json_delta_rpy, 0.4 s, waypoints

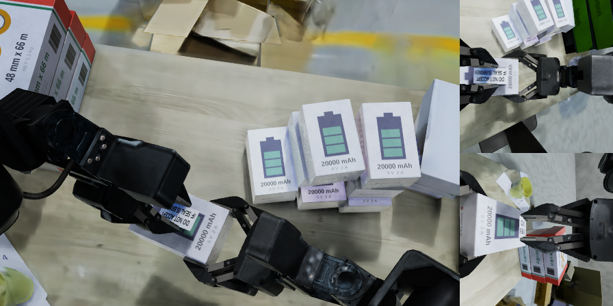R 254 56 205, 22 87 -44, 97 -25 -1, 73. L 266 96 273, -14 -54 -83, -97 26 -1, 25. Camera 156 5 899, 29 5 -95, 17 -99 0

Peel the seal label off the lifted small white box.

{"right": {"position": {"x": 0.0, "y": -0.2, "z": -0.1}, "rotation": {"roll": -0.1, "pitch": 0.0, "yaw": 0.0}, "grip": 0.53}, "left": {"position": {"x": -0.3, "y": 0.5, "z": -11.9}, "rotation": {"roll": -1.0, "pitch": 0.9, "yaw": 0.3}, "grip": 0.18}}
